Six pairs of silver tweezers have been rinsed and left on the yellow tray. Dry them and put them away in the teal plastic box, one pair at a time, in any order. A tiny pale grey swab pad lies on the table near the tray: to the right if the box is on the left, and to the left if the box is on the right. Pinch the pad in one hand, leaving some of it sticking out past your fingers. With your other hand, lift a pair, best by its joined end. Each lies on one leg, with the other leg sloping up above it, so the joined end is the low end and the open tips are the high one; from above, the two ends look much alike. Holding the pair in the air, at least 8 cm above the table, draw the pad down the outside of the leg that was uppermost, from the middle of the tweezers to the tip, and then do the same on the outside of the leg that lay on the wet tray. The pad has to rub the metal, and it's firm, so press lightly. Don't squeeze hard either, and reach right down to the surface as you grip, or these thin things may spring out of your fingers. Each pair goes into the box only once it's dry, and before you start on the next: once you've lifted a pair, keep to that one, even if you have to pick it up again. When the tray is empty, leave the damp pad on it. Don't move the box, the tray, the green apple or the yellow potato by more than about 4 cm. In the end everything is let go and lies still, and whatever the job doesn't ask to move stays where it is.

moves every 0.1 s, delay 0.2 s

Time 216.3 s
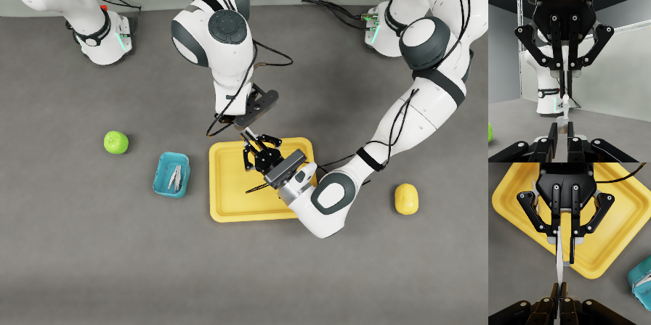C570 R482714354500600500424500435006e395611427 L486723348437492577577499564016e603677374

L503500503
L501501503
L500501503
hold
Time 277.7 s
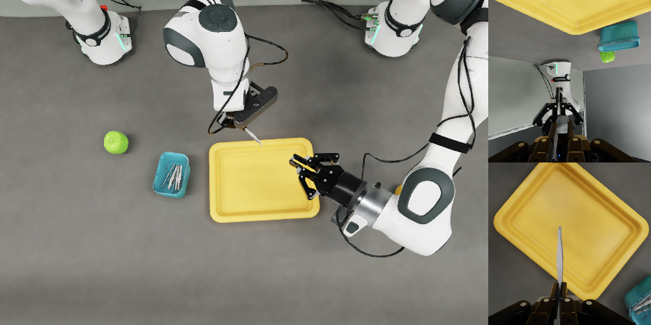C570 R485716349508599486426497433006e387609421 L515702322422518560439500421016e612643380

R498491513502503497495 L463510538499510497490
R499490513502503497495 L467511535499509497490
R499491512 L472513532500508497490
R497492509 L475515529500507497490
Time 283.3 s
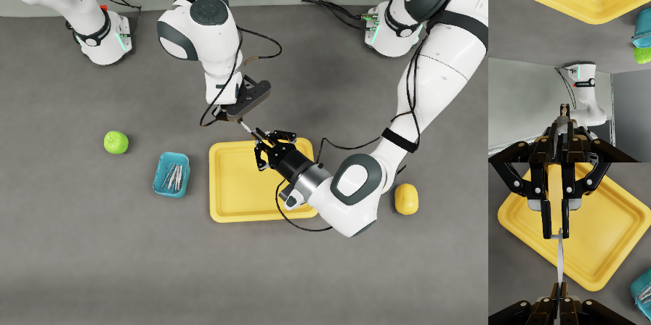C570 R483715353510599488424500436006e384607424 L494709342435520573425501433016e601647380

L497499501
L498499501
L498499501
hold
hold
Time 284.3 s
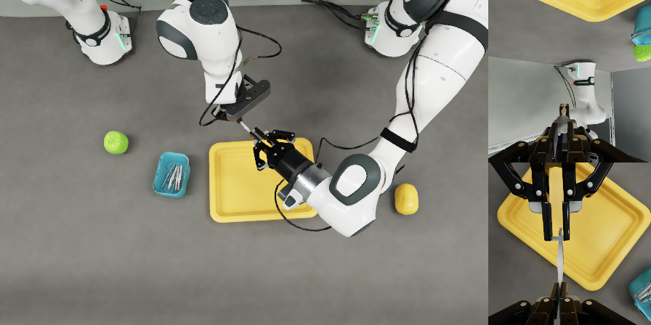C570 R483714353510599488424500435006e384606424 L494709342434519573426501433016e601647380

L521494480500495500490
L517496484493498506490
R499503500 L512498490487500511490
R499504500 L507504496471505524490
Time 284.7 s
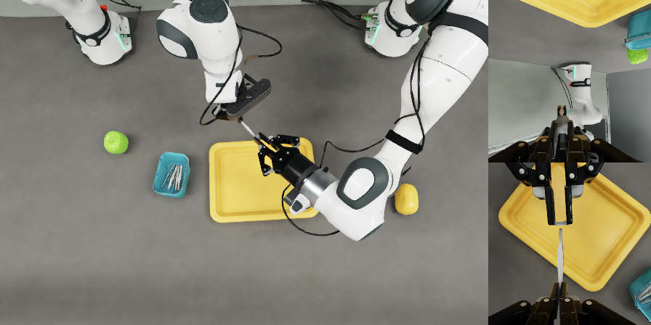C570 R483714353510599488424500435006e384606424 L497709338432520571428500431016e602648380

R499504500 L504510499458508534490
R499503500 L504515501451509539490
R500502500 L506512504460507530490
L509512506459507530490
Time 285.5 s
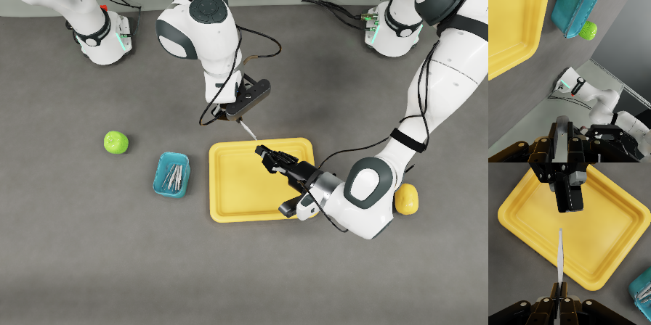C570 R483714354510599488424500435006e384606424 L497716332425522562448422465016e606647379

L510506509472504519490
L509508509466504527490
L508505509473503521490
L508507508467504529490
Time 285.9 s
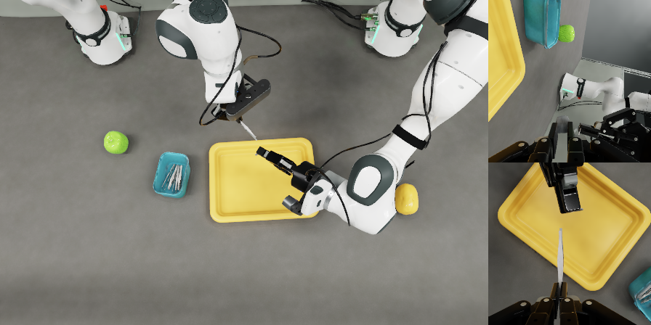C570 R483714354510599488424500435006e384606424 L497719332421520558471405494016e610646379

L506504507475503523490
L504507505468504533490
L503510504463504540490
L502508503469503535490
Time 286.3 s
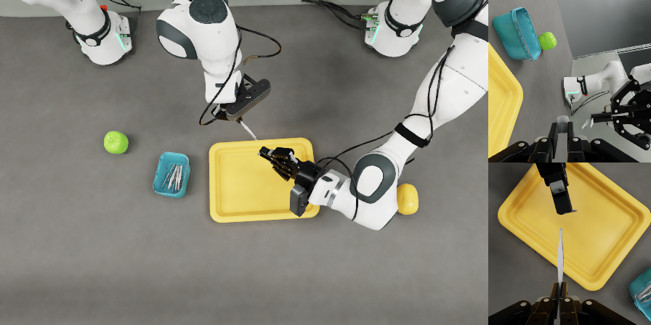C570 R483714354510599488424500435006e384606424 L499722333419517556497403525016e614647378

L503507502465505540490
L503504500460508545490
L503499499452512551490
L503496497450514553490
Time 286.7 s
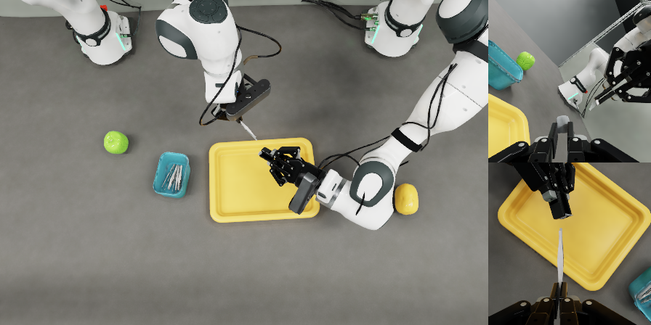C570 R483714354510599488424500435006e384606424 L499726335417504556533424556016e617656375

L502496494458511544490
L500497492467509534490
L494497499480507520490
L488496507488506510490
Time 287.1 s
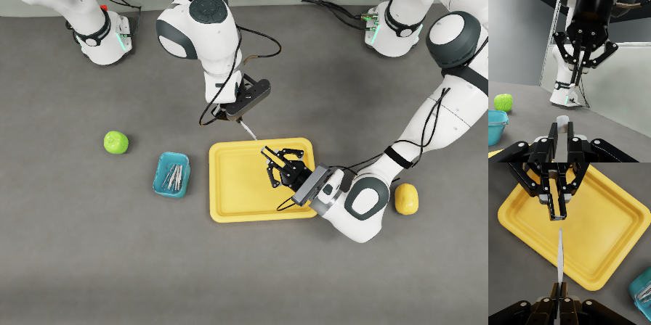C570 R483714354510599488424500435006e384606424 L500726336425493566566480573016e616672373

L480493517494507504490
L476490525496508501490
L477488528496509500490
L479487527497508500490
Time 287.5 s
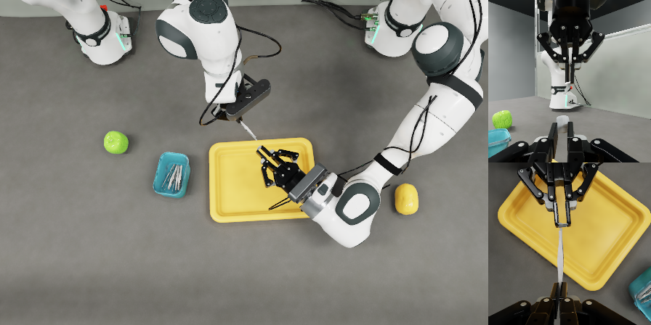C570 R483714354510599488424500435006e384606424 L496727338429490570571497571016e611679373

L484488522497507499490
L489488518497506499490e491488501
L494490513497505499490
L498490509497504498490
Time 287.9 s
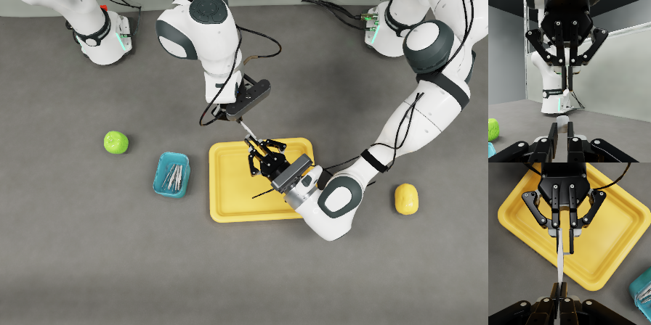C570 R483715354510599488424500435006e384606424 L488725345434490574575499566016e606679374

L501490505497503498490
L503490503497502498490
L504490502497502499490
L504491502498502499490
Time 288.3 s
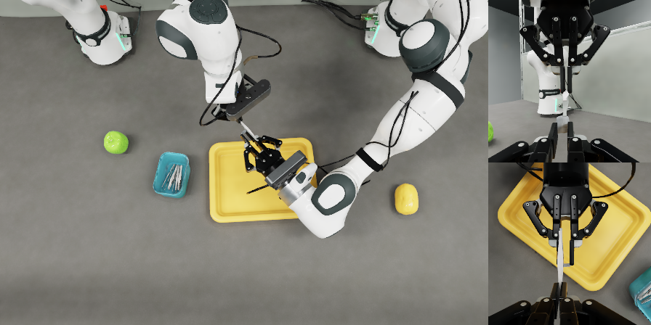C570 R483715354510599488424500435006e384606424 L486724348436490576576499564016e604679374

L504491502498502499490
L503491502498502499490
L503492502498501499490
L502494502
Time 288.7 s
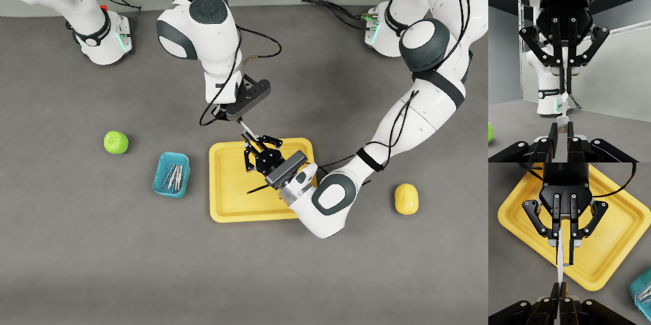C570 R483715354510599488424500435006e384606424 L487724348436490576577499564016e604678374

L502498503
L502501504
L502503504
L502503502
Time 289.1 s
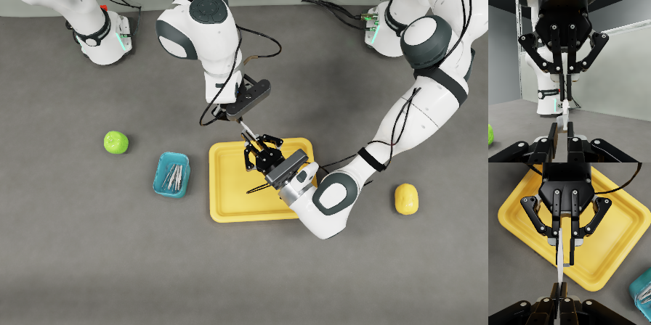C570 R483714353510599488424500435006e384606424 L487721348437492577577500563016e604676374

L501502500
hold
hold
hold
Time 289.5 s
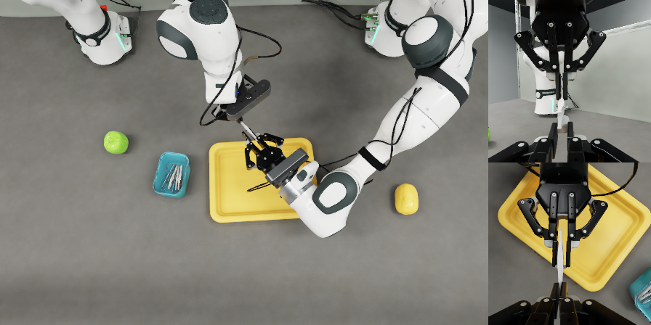C570 R483714353510599488424500435006e384606424 L487722349437492577578499563016e604676374

hold
hold
hold
hold
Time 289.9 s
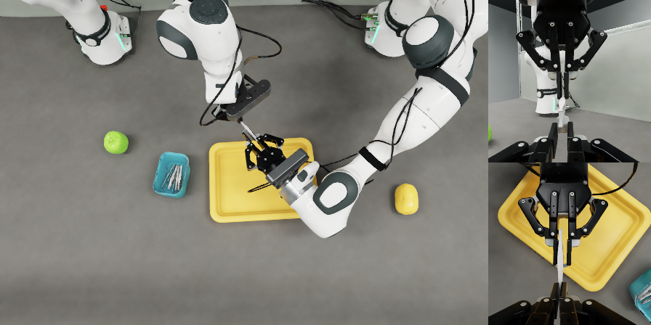C570 R483714353510599488424500435006e384606424 L487722348437492577577499564016e605676374

hold
L500496500
L500492500
L500490500
L501489500
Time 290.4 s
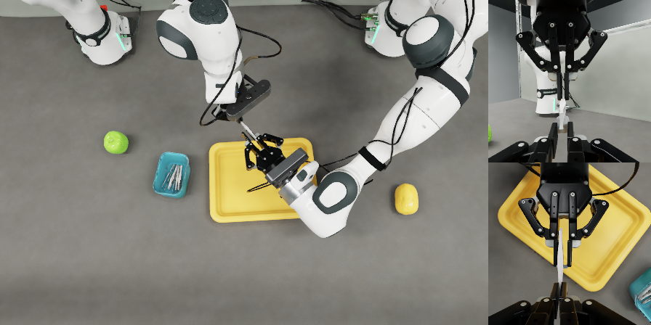C570 R483714353510599488424500435006e384606424 L487722348437492577577500563016e605675374

L501490500
L501491500
L503494498
L504494496
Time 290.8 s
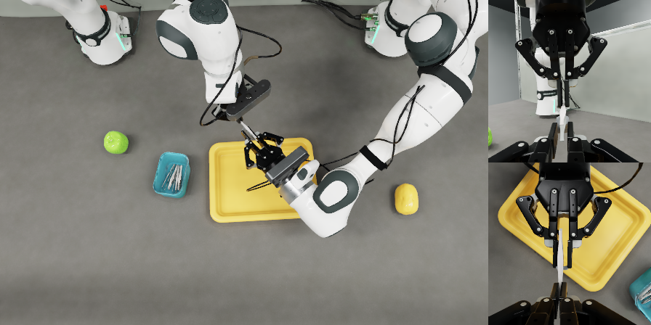C570 R483714353510599488424500435006e384606424 L487719348437493577577501563016e605674374

R498502500 L507495492501498499490
R498502501 L510495488
R498502501 L513495485501497499490
R498502501 L514495483502497500490
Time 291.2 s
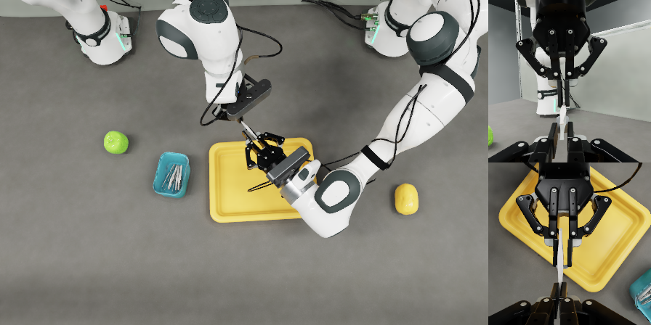C570 R483714353510599488424500435006e384606424 L488719348436493577577501564016e606673374

R498502501 L514494484502497500490
R498502501 L514494484502497500490
R498502501 L511494487502497500490
R498502500 L509493490
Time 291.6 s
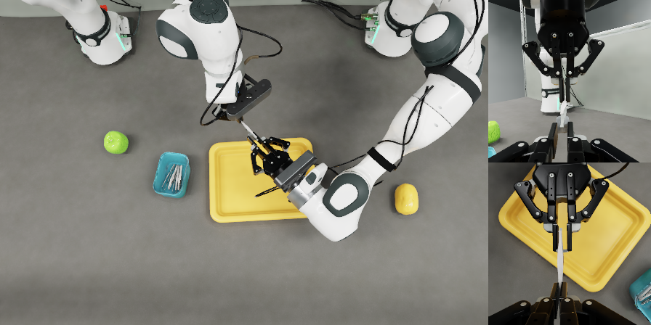C570 R483714353510599488424500435006e384606424 L491719343434494575575501566016e609673373

R499502500 L505493494
L503493496
L501493498
L501493498
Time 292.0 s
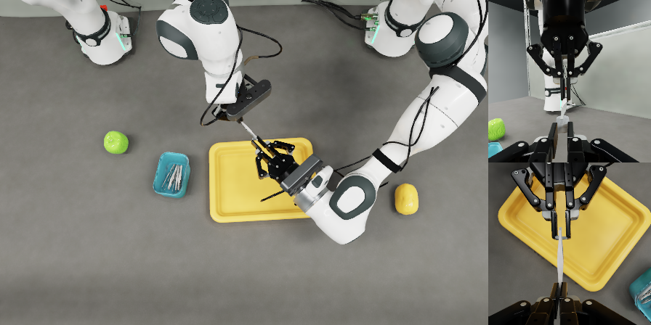C570 R483714353510599488424500435006e384607424 L494719341432494573573500568016e610673373

L501493498
L501493498
L501493498
L501493498
L501493499
L500493499
L500494499
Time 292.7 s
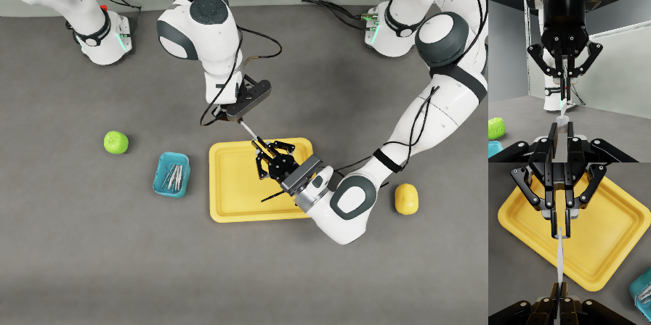C570 R483714353510599488424500435006e384607424 L494719341432495573573500568016e610673373

L499496500
L499497500
L499498500
hold
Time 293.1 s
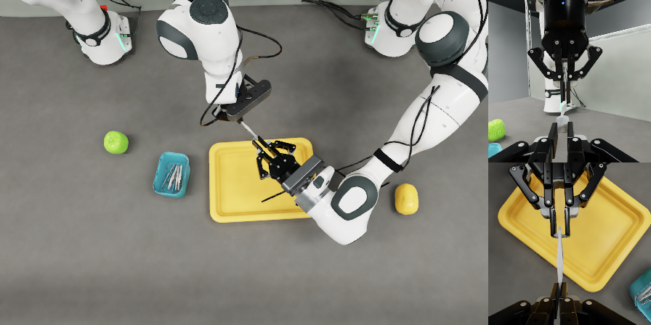C570 R483714353510599488424500435006e384607424 L494718340432493573573499568016e611672373

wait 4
L501500498
L503501496500499500490
L507502492
L510503488500497500490
R489501498501504500495 L516505482500496500490
R480500494502508500495 L520506478500495500490
R457499485504519500495 L517506482499496500490
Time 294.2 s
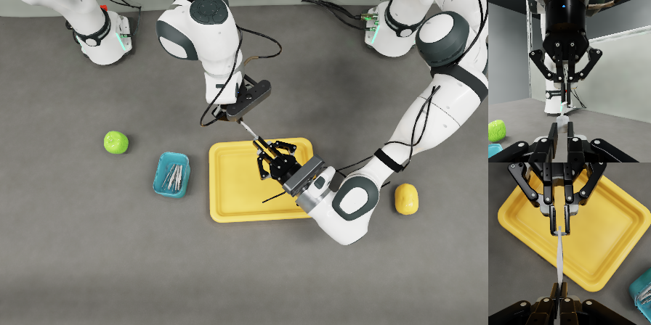C570 R483715353510599488424500436006e384607424 L495718339431492572573499569016e611672373

R438494477506527499495 L512509488
R422491471508535499495 L505512495498499498490
R413488470508538499495 L501513498497500497490
R411503473508540500495 L501514499493500493490
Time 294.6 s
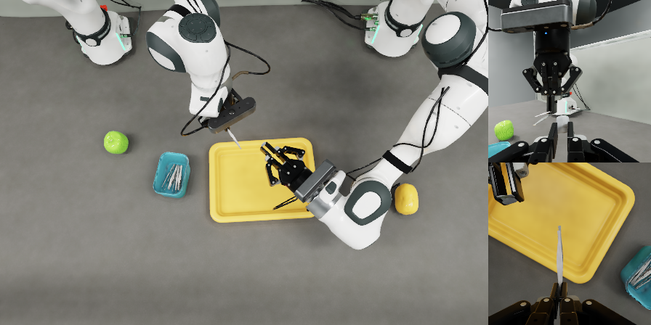C570 R471720349505600492413501450006e381606423 L500716335429491570570499571016e614672373

R413520476508540500495 L503515498489500489490
R426538481507535501495 L506516496481500480490
R438549482506531500495 L510518497474501473490
R465557486504522499495 L514518498468501466490
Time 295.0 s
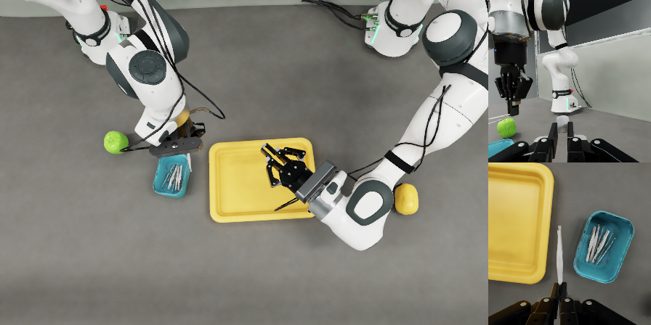C570 R442726339500600500401499488006e376605421 L500716333428495569569500572016e614669373

R486562488502514497495 L518517498464501462490
R502554490500508496495 L522518498462502460490
R509543491499504496495 L525518497462502460490
R510526490498503497495 L526519496462502461490
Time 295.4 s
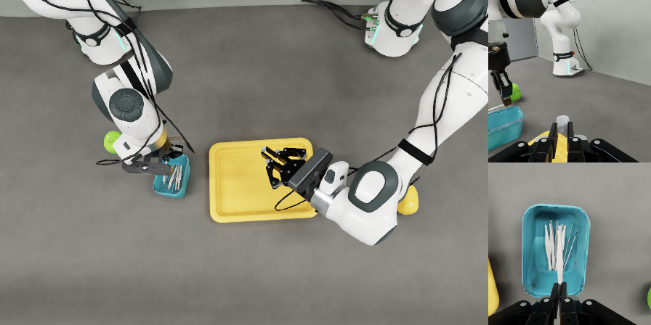C570 R427745337497600506400497509006e375609414 L501717331431532565569500573016e613651377

R508513489497502497495 L527519493462501461490
R508504487497502498495 L527520492462501462490
R507501486497502498495 L527520490462502462490
R507499486497501498495 L525532489465502465490
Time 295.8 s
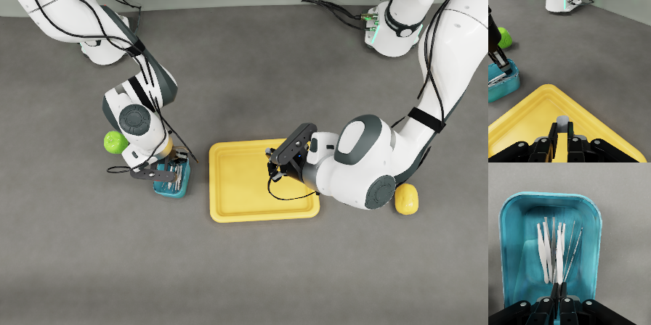C570 R428758338498600508401498511006e378614407 L505719330452574547569499573016e607629389

R507498486496501498495 L523543488467502468490
R507498486497501498495 L519558488472502474490
R506498487497501498495 L516568488477503479490
R506498487497501498495 L512573490483503485490
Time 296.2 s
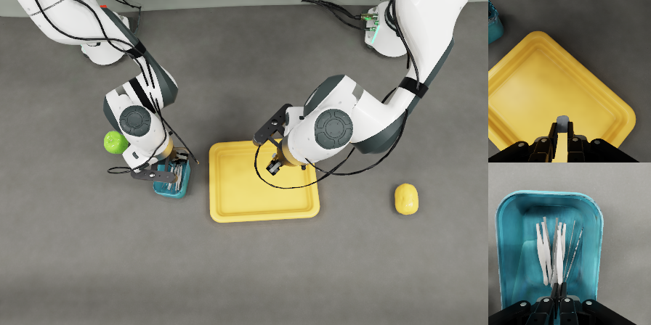C570 R428759338499600507401498511006e378615407 L510727328483597518568498573015e598619400

R506498487497501498495 L508574489488504490490
R506498487497501499495 L503572489492504494490
R506497489 L500569489495504497490
R506496492 L498553489496504498490
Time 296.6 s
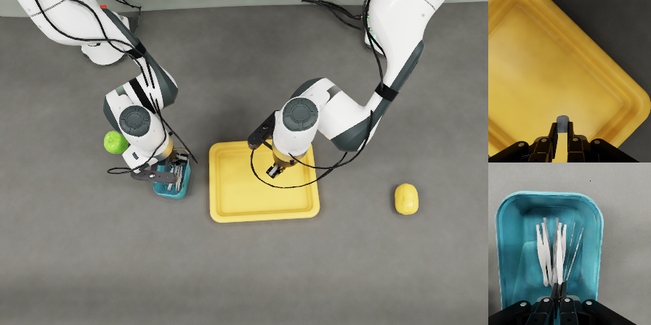C570 R428759337499600506401499512006e378615407 L515746328498600504567499574015e591622400

R505496495 L497538490496504499490
R504496498 L495522489496504499490
R501497500 L494512489495504499490
R500498501 L493508489495504498490
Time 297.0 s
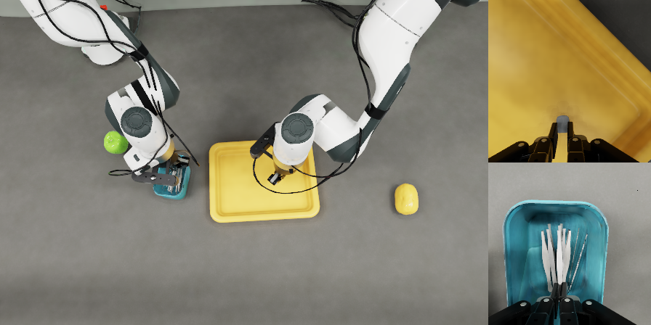C570 R430759335500600504401499512006e380616406 L516761328498600504567498574015e589628396

R499498502 L494508489495504498490
R499498502 L494508489496505498490
R499498502 L494508489496505498490
R499498502 L494507489496505498490
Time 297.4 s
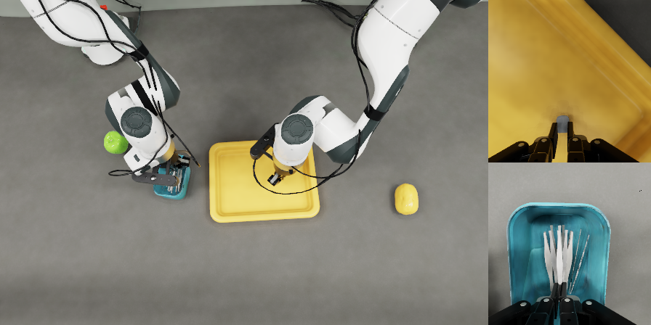C570 R430759334500600504401500512006e380616406 L516762328498600504567498574015e588629395

R499498502 L494508490496505498490
R498498502 L494508490496505498490
R499498502 L495508491497504499490
R499498502 L495506493498502500490
R499498501 L497504495
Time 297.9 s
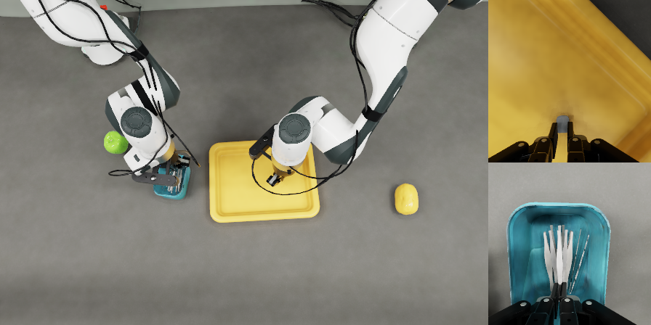C570 R430759334500600504401499512006e380616406 L515763326500600502569499572015e588630395

R499498501 L499501497
R499498501
R499498501 L501497501
R499498500 L502497502
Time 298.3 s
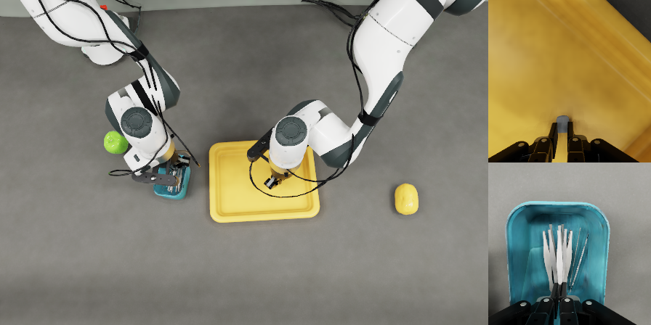C570 R430759335500600505401499512006e380616406 L514765325500600500570500571015e587632394

R499498500 L502497502
L502498502
L502498502
L502498502
L502498502
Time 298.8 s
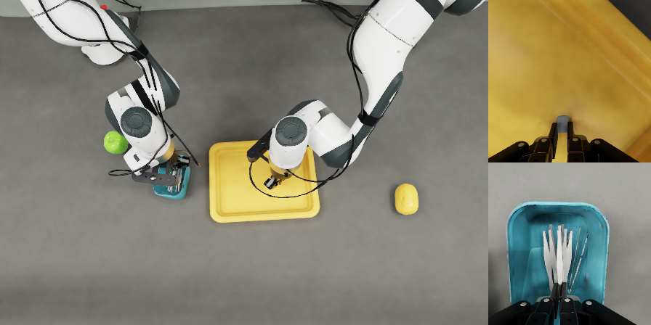C570 R430759335500600505401499512006e380615406 L514765324499600500570500572015e587632394

L502498502
L502498502
L502498503
L502499503
L502500503
